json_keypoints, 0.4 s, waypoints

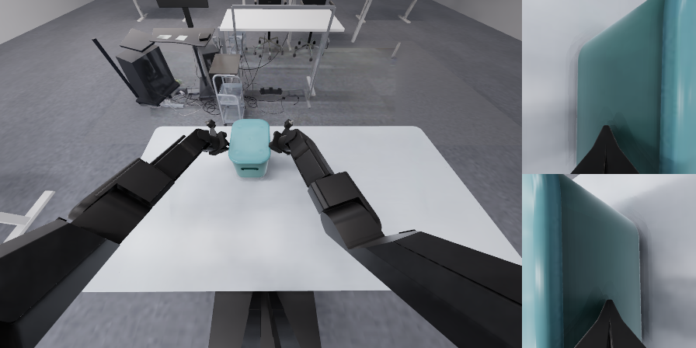R 668 -18 108, 43 55 -71, -2 -79 -62, 0. L 667 165 106, 42 -55 -72, 1 -79 61, 0. Base. Camera 218 25 630, 50 0 -87, 0 -100 0
{"right": {"points": [616.7, -84.0, 194.0, 668.1, -9.7, 114.5, 667.8, -25.4, 102.1]}, "left": {"points": [616.9, 231.3, 192.5, 667.2, 156.9, 112.2, 667.0, 172.7, 100.0]}, "base": [0.0, 0.0, 0.000]}

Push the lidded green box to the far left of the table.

{"right": {"points": [624.4, -49.3, 194.0, 677.3, 23.3, 113.9, 677.0, 7.5, 101.7]}, "left": {"points": [621.0, 262.7, 192.1, 670.1, 187.6, 111.9, 670.3, 203.4, 99.7]}, "base": [0.0, 0.0, -0.002]}
